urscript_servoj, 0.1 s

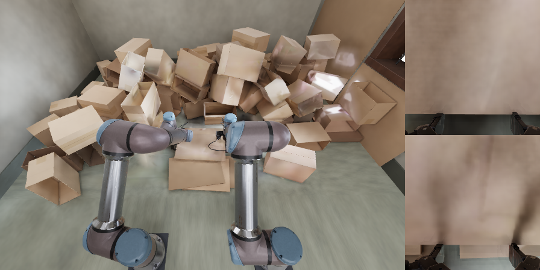R joints 89 -45 92 -137 -90 95, 669 -157 23, -1 -1 -100, 100 -8 -1, 87. L joints 76 -43 88 -135 -90 -99, 701 239 24, 1 1 -100, -100 8 -1, 88. Camera -100 6 1046, 66 2 -75, -1 -100 -3
servoj([1.5556, -0.7815, 1.5998, -2.3845, -1.5715, 1.6535]) # right
rq_move(1) # right
servoj([1.3227, -0.7493, 1.5336, -2.3562, -1.5726, -1.7312]) # left
rq_move(0) # left

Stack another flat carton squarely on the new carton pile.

servoj([1.5454, -0.7487, 1.5267, -2.3515, -1.5614, 1.6359]) # right
servoj([1.3138, -0.7127, 1.4585, -2.3172, -1.5798, -1.7360]) # left
